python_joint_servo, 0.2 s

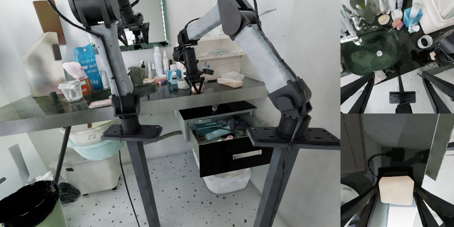R joints 44 131 114 -76 9 109, 328 33 325, 7 -15 -99, -91 -43 0, 71. L joints 12 77 98 -84 6 10, 275 289 566, 46 -1 -89, 0 -100 1, 98. Camera -412 -2 539, 88 22 -42, 20 -98 -10
right.servo_j([0.774, 2.290, 1.987, -1.323, 0.161, 1.910])
right.gripper.move(0.071)
left.servo_j([0.208, 1.350, 1.715, -1.472, 0.102, 0.181])
left.gripper.move(0.098)

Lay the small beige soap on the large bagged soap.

right.servo_j([0.774, 2.289, 1.989, -1.325, 0.161, 1.901])
right.gripper.move(0.028)
